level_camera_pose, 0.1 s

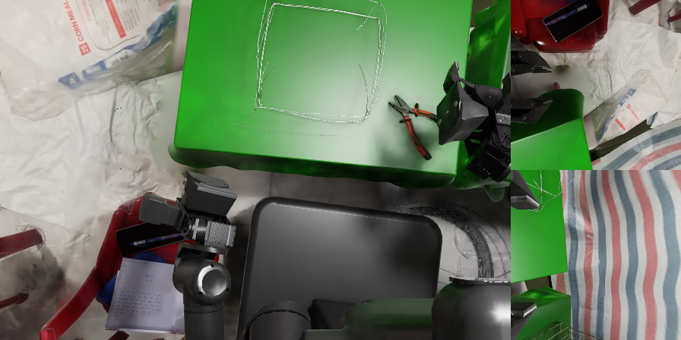R 453 942 265, 14 44 89, 98 6 -18, 104. L -158 1100 10, -36 86 36, 35 -23 91, 34. Camera 1165, 0 100 6, 100 0 0
R613736316514544589598506482104 L460775253464586536535477591034

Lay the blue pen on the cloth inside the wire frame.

R613736316514544589598506482105 L456780247463589527523480595034
